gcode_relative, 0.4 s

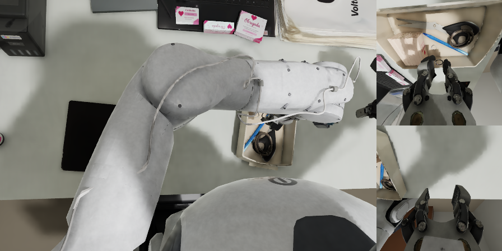R 291 -434 131, 1 0 -100, 1 -100 0, 59. L 290 -162 94, 1 0 -100, -98 22 -1, 17. Camera 143 189 861, 15 -18 -97, -2 -98 18

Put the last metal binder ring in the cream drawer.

T1 G91 G1 X0.0 Y0.0 Z0.0 A0.0 B0.0 C0.0 S58.7
T2 G91 G1 X-0.5 Y0.6 Z-39.2 A0.2 B0.0 C-0.1 S0.0
